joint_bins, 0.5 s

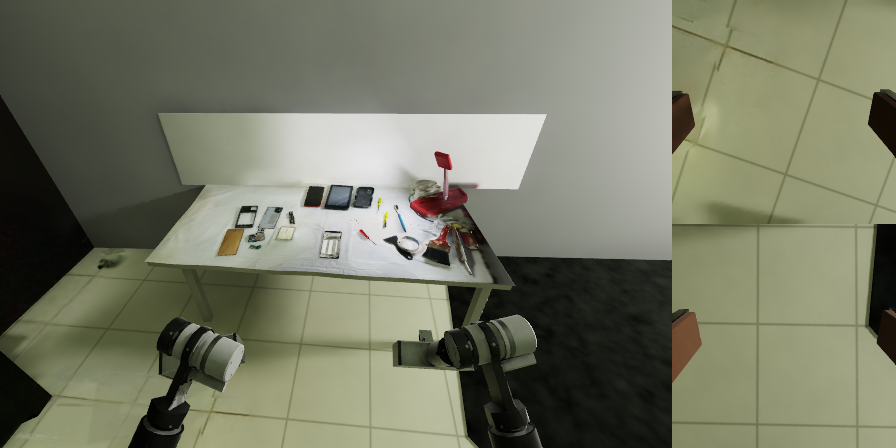R joints 113 -105 -105 -101 -18 101 15, 528 -188 86, 45 -3 -89, -8 -100 -1, 74. L joints -91 -110 128 -115 33 111 -36, 526 276 74, 35 7 -94, 24 -97 1, 74. Torso joints 338. Base. Camera 129 0 785, 80 0 -60, -1 -100 -1

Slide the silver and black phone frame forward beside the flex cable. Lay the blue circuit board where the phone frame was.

151 95 93 147 113 175 165 255 105 106 149 143 119 181 89 255 128 128 128 128
